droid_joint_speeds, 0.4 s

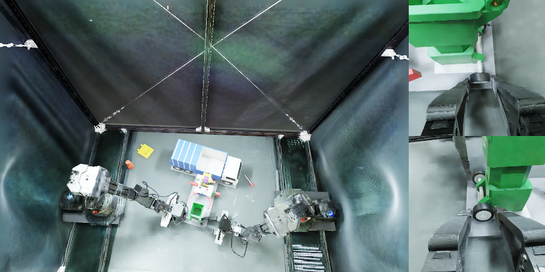R joints 27 35 45 44 -70 -7, -73 -19 25, 25 94 -23, 97 -25 0, 26. L joints -3 9 53 26 -18 -18, -47 78 26, -18 -68 -71, -97 24 1, 28. Camera -218 11 1257, 44 -2 -90, 3 -100 3

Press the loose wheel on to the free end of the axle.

[-0.01, 0.01, 0.01, -0.02, -0.01, 0.02, 0.71, 0.00, 0.00, 0.00, 0.02, 0.00, 0.00, 1.00]
